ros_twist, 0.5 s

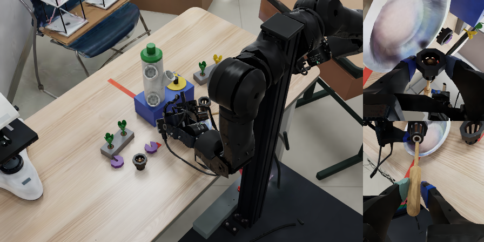R 146 -104 106, 35 68 -65, 50 -72 -48, 16. L 235 -12 69, 24 -73 -63, 63 -38 68, 40. Camera -372 735 1126, 45 -50 -74, -74 -67 0

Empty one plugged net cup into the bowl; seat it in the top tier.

right_twist: {linear: {x: 0.018, y: 0.018, z: -0.007}, angular: {x: 0.00, y: 0.00, z: 0.00}}
right_gripper: {position: 0.000}
left_twist: {linear: {x: 0.000, y: 0.000, z: 0.000}, angular: {x: 0.00, y: 0.00, z: 0.00}}
left_gripper: {position: 0.000}
